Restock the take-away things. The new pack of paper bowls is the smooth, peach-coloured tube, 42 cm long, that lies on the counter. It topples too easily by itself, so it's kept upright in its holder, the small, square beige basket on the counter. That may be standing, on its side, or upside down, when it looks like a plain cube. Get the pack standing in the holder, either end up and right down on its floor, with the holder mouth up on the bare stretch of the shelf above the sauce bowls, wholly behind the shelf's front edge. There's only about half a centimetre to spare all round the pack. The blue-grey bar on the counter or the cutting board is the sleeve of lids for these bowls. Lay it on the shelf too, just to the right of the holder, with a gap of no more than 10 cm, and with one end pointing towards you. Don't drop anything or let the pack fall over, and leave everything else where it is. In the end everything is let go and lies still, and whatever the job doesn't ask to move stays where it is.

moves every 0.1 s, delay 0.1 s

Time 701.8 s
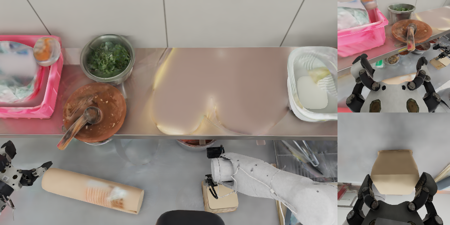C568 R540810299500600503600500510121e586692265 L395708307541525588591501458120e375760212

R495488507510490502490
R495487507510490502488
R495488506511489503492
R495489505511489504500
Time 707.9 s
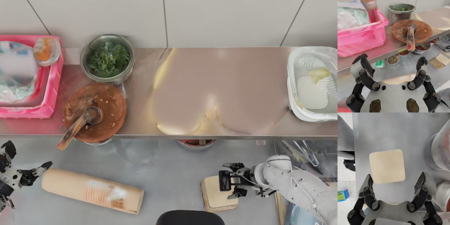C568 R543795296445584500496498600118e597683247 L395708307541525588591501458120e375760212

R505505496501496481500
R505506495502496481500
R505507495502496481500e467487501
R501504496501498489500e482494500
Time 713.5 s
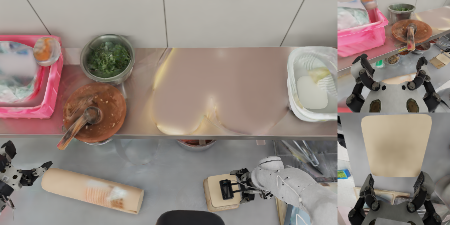C568 R556808292464593494485501599114e594685253 L395708307541525588591501458120e375760212

R504502501499501504500
R504502501499500505500
R505502501499501506500
R504503501499501506500
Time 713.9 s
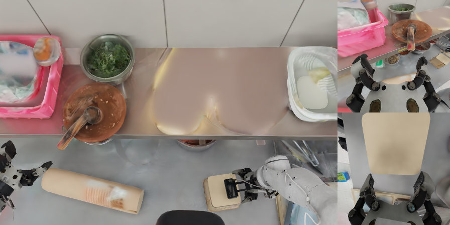C568 R557809293458590493485501599114e598688252 L395708307541525588591501458120e375760212

R502502500499501503500
hold
R499501500
hold
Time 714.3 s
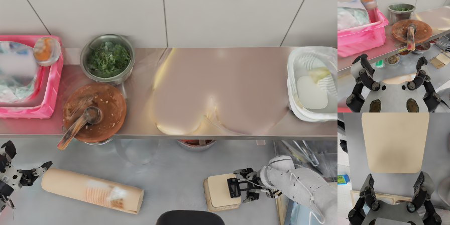C568 R558810293455589493486501599114e601689252 L395708307541525588591501458120e375760212

R500500500
R500500500
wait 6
R503503500499500505490 L510511497500504503473
R505506501498500510490 L520522493501508506473
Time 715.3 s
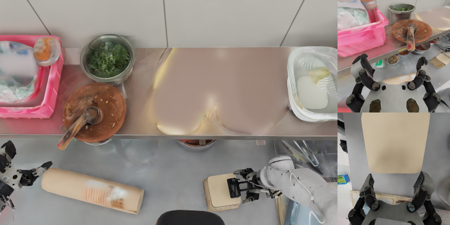C568 R558810293453588492485501599111e603691252 L396709307542525587590503456112e376761212

R509509501498501512488 L526528492501510507482
R506507500498501507493 L517519495500507504500e504505485
R506507500498501507481 L517519494500507504472e503502482
R506507501498500511484 L521525492500508506472
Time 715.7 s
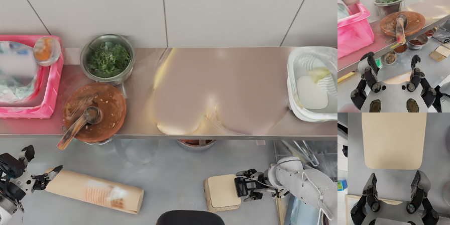C568 R560812293441581491486500599094e609698252 L404717304550528582584510446085e378765208

R509509501498501512490 L525528491500510507482
R506507501499501507500 L517518495500507504500
R505506501498501508485 L517519496499506504472e503500485
R505506502498500511485 L522525495499508506472e503499482
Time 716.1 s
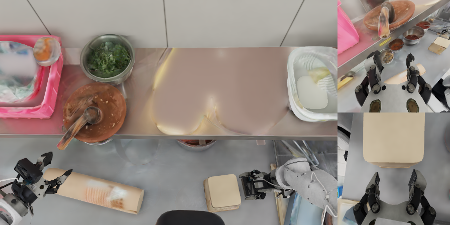C568 R562814294430571490486500599079e614706252 L412725301556531577576517437057e380768204

R509510501498501511490 L525531493498509507482
R506507500499501507500 L516520496499505503500
R503509500499500505488 L516519498497504503480
R501509501499500507489 L521524498496505505481e499493490
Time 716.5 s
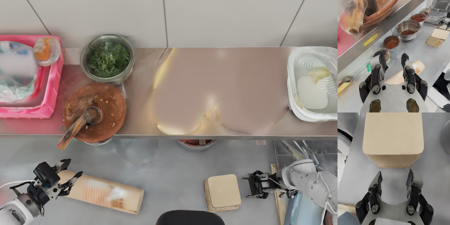C568 R564817294421561490487500599063e617714253 L420736299561537570568521430028e381767199

R502513500498500508493 L526529497495506506488e498491489
R502510499498500504500 L517520498496504503500
R498511498 L517520500494503503500
R493512499500500501500 L521525502492502504500
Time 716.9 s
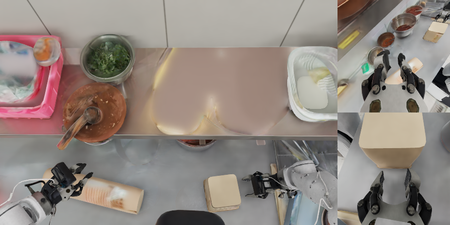C568 R564820294418556489487500599059e617719256 L426743299561544565564520426021e380765198

R491515498 L526530502491503505500
R495510498 L517519501494502503500e493487499
R493507498 L517519502493501502500e491484502
R490507499500501501500 L519526504491500503500
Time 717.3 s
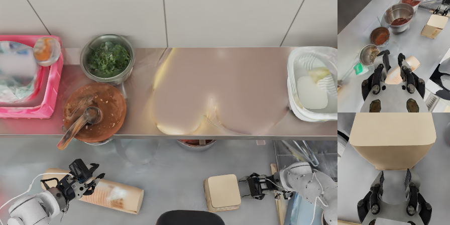C568 R562824294418556490488500599059e616722257 L434752300560553560563515424021e377760199

R486508497 L525531504489501504500
R491506497 L517520502492501503500
R490502497499500500500 L518519500494502502500
R487501497500501500500 L522524501493502501500
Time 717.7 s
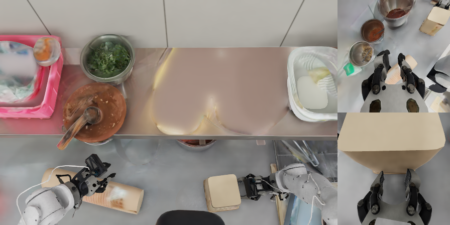C568 R557827293417555491489500599059e615723258 L443762302558562552561509421021e373752204

R483499496500501500500 L527529500491504502500
R489499498 L516519500494503502500
R489499499500501500500 L516518499496503501500
R486499498 L522521500497504499500
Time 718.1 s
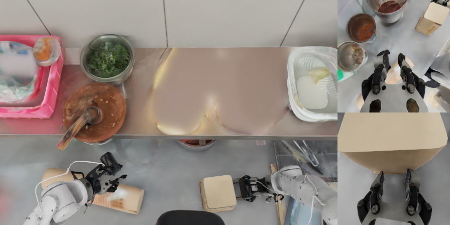C568 R552827292417556492491501600059e615723259 L451770302560567545557503418021e370744210

R482498496500501501500 L527527497496507500500
R489499498 L516519497497504500500
R490499498500501500500 L515518496498505500500
R487500498 L523521495499508498500
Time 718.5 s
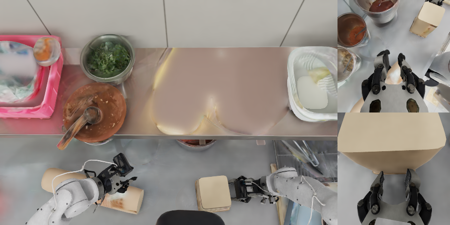C568 R548827292417555494493500600059e615722259 L459777301563567539552501415021e369735216

R483499497500501501500 L527527492498510498500
R488499498e502502499 L515520493498506499500
R489500496499501500500 L515520493499506500500
R487500496 L523521494501509497500
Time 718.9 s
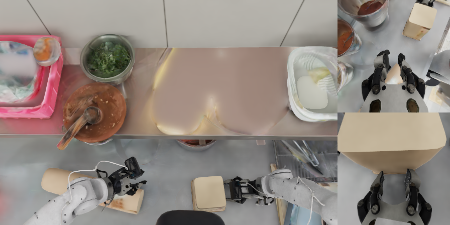C568 R543827291417555495495500600059e615722259 L468784299570564532542500409021e370723226

R484499496500501501500 L526528490500511498500
R488500497 L515521493498506500500
R495500498 L517519493499507499500
R498500499 L524520494501509497500
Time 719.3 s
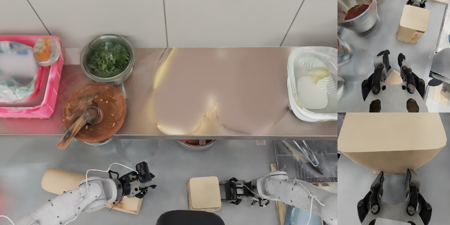C568 R539826290416555497496500600059e614723259 L476791296575561524531499405021e375713240

L527526491500511497500
L517518494500507498500
L517518494500507498500
L524520494501509497500
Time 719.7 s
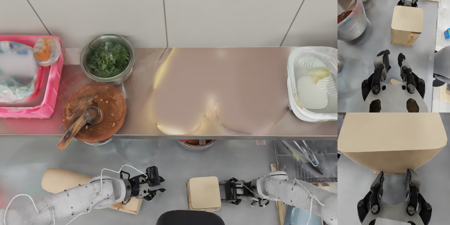C568 R539826290416555497496500600059e614723259 L485799293580558515519499402021e382712253

L527524492500510498500
L518517494500506498500
L515514496500505498500
L515513497501505498500
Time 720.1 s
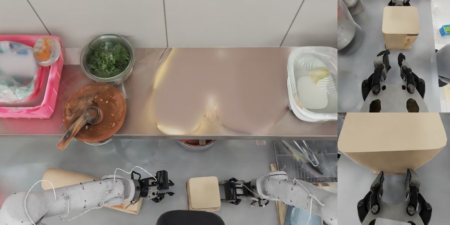C568 R539826290416555496496500600059e614723259 L494806290583555506508499400021e389716264

L514512496501505499500
L511510497500504499500
L509507498500504499500
L507506498500503499500
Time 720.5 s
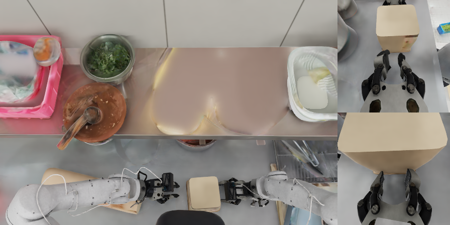C568 R539826290416555496496500600059e614723259 L498810289584554502503500400021e393718268

L506505498e512499510
L506504499500502499500e512497510
L504504499
L503504500501502500500
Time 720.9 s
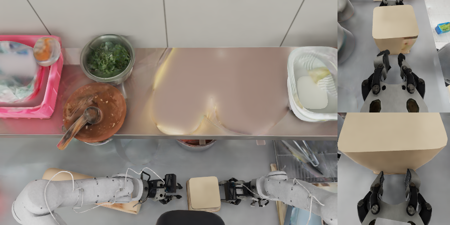C568 R539826290416555496496500600059e614723259 L500811289585553500500500400021e397718271

L504505498
L504503499500501499500
L502501500e508497505
Le507495504
